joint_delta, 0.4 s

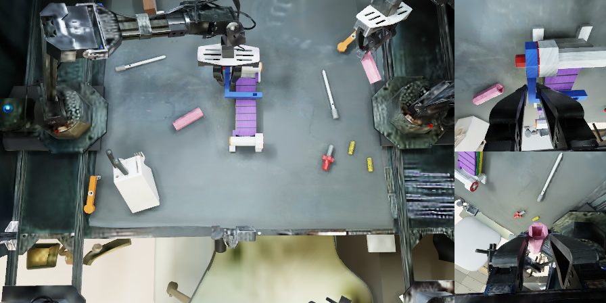R joints -53 -24 30 25 96 4, 88 -287 217, -41 19 -89, 47 -79 -39, 24. L joints 17 26 -6 -14 74 -68, 77 32 72, -25 1 -97, -3 -100 0, 11. Camera -291 28 1039, 18 1 -98, -1 -100 -1

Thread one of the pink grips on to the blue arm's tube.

R587494481466439765476 L500500500500500500489
